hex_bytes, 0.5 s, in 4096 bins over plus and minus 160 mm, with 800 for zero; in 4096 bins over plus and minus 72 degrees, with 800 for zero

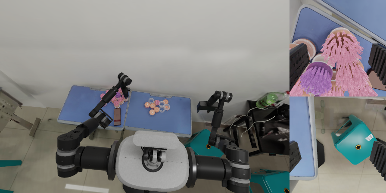R 517 1175 539, 1 100 1, 100 -1 -7, 80. L -166 1214 723, 1 100 1, 37 1 -93, 68. Camera 1301, 1 87 50, 100 -1 0

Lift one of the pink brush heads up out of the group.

80080080080080080000080F80C9138048017FB2B1
